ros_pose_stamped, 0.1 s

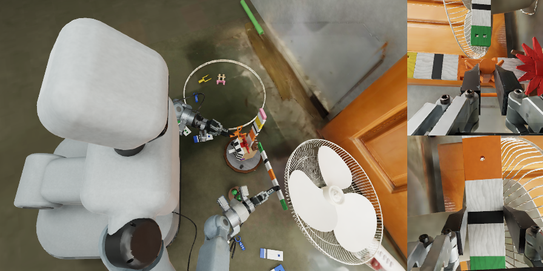R 462 -36 309, 86 50 -7, 6 2 100, 40. L 300 208 311, 91 -41 -5, -9 -6 -99, 14. Camera 159 -190 1290, 1 38 -93, 100 -3 0
right_pose: {position: {x: 0.4620, y: -0.0357, z: 0.3089}, orientation: {x: 0.369, y: 0.630, z: 0.594, w: 0.337}}
right_gripper: {position: 0.0397}
left_pose: {position: {x: 0.3001, y: 0.2085, z: 0.3111}, orientation: {x: -0.423, y: 0.589, z: -0.594, w: 0.348}}
left_gripper: {position: 0.0145}

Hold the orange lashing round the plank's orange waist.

right_pose: {position: {x: 0.4623, y: -0.0356, z: 0.3090}, orientation: {x: 0.369, y: 0.631, z: 0.594, w: 0.337}}
right_gripper: {position: 0.0000}
left_pose: {position: {x: 0.3038, y: 0.1981, z: 0.3129}, orientation: {x: -0.403, y: 0.593, z: -0.598, w: 0.358}}
left_gripper: {position: 0.0000}
